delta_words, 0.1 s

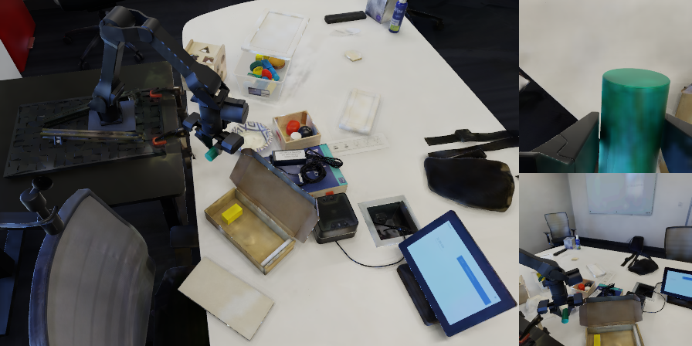R -129 896 792, 0 100 -1, 82 -1 -57, 27. Camera 1045, 1 79 62, 100 -1 0

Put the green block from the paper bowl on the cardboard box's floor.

R right 10 up 3 near 56 cw 10 tipright 1 close 6
